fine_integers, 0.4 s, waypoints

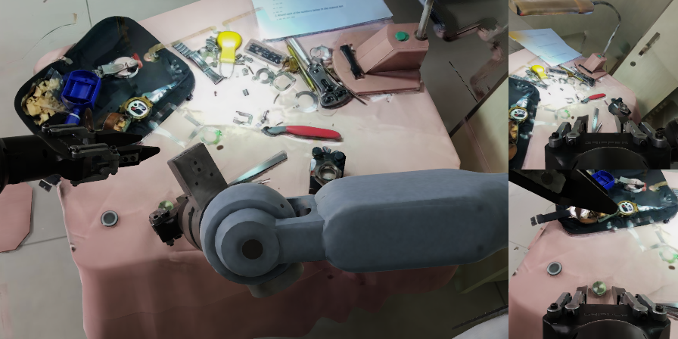R 444 167 11, 53 21 -82, 36 -93 0, 35. L 467 184 149, 19 -87 -45, -80 -40 44, 39. Camera 47 200 847, 45 -17 -88, -26 -96 5
44430,16661,1089,-28452,-5294,-8942,3486,46733,18392,14896,19495,-8650,7743,3918

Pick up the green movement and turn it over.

44430,16661,889,-28430,-5121,-9056,2865,46788,18400,14918,19487,-8656,7735,3872
